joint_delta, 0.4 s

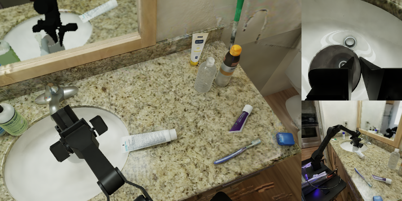R joints -2 133 104 -32 1 1, 560 -26 -29, 49 -4 -87, -6 -100 1, 8. Camera 146 0 758, 39 -35 -85, -67 -74 -1

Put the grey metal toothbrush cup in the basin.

R501507485523499497492
